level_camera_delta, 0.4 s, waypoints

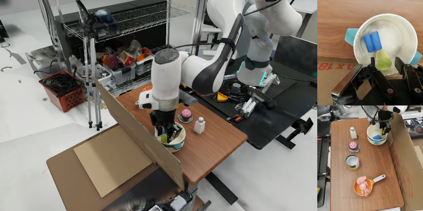R 23 594 498, 0 100 0, 69 -1 -72, 48. Camera 655, 0 66 75, 100 0 0

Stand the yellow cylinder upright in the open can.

R499502499500500500460
